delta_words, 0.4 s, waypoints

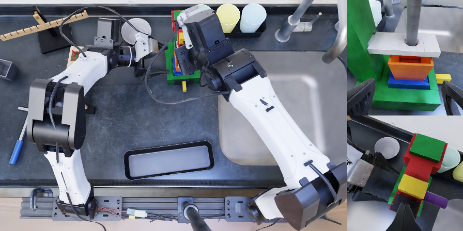R 34 654 341, -27 77 58, 91 1 41, 0. L -27 795 371, 94 34 7, 8 0 -100, 75. Camera 885, 0 97 24, 100 0 0

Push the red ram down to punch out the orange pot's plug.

R left 3 down 4 away 6 tipaway 1 L right 0 tipaway 0 close 1
